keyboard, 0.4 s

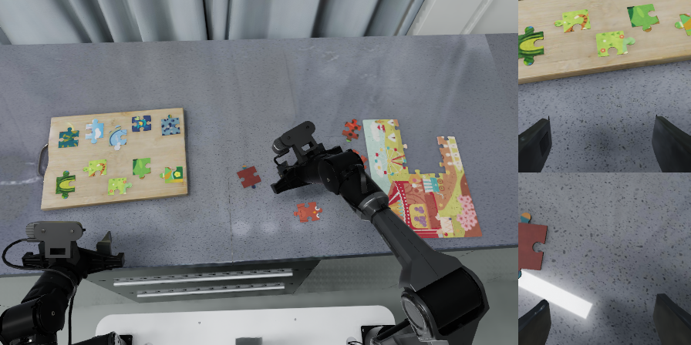R 102 792 370, -29 87 41, 83 1 55, 62. L -308 755 197, -2 69 72, 100 3 1, 69. Camera 859, 3 91 41, 100 -3 0

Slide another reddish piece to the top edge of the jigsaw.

R> a46 r1 s9 i1 e4 j1 x1
